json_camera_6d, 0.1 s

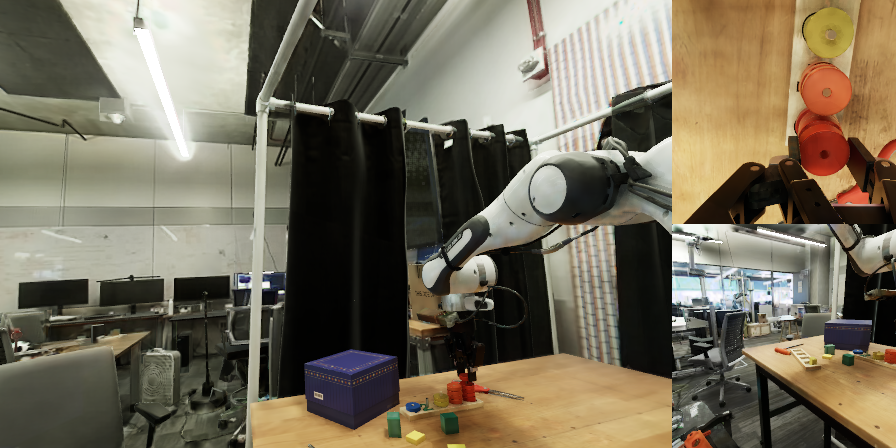R 348 402 875, 5 99 -15, -31 16 94, 36. Camera 369, -5 -99 14
{"arm": {"position": [0.348, 0.402, 0.875], "rotation": [-0.950, 0.002, -0.312, -0.308, 0.155, 0.939], "gripper": 0.036}}

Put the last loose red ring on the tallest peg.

{"arm": {"position": [0.348, 0.416, 0.876], "rotation": [-0.950, 0.002, -0.312, -0.307, 0.156, 0.939], "gripper": 0.000}}
